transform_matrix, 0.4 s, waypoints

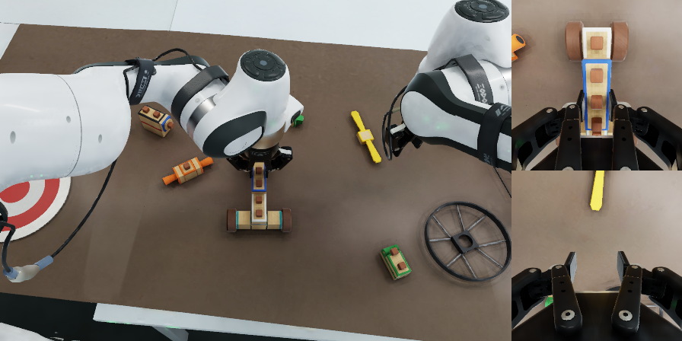R 485 -255 142, -1 0 -100, 48 -88 0, 49. L 431 51 73, 2 2 -100, 11 -99 -2, 31. Camera -7 8 859, 49 6 -87, 10 -99 -1
right matrix: 0.877 0.480 -0.008 0.485 0.480 -0.877 -0.002 -0.255 -0.008 -0.002 -1.000 0.142; gripper: 0.049
left matrix: 0.994 0.107 0.024 0.431 0.107 -0.994 0.018 0.051 0.026 -0.016 -1.000 0.073; gripper: 0.031

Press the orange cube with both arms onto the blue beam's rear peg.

right matrix: 0.877 0.480 -0.007 0.485 0.480 -0.877 -0.003 -0.255 -0.008 -0.001 -1.000 0.142
left matrix: 0.995 0.098 0.033 0.432 0.098 -0.995 0.010 0.052 0.034 -0.006 -0.999 0.074; gripper: 0.048
